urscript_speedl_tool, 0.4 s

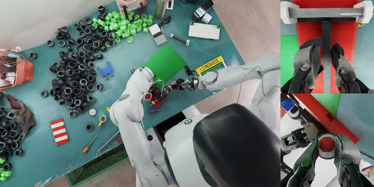R 212 1199 106, -85 53 -3, 46 71 -54, 24. L 79 1213 60, 27 92 -29, -74 0 -67, 13. Camera 1265, 0 100 4, 100 0 0

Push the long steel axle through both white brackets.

speedl(in_tool([-0.003, -0.003, -0.007, 0.00, 0.01, 0.00]), a=5) # right
rq_move(211) # right
speedl(in_tool([0.003, -0.002, 0.001, 0.00, 0.00, 0.00]), a=5) # left
rq_move(255) # left
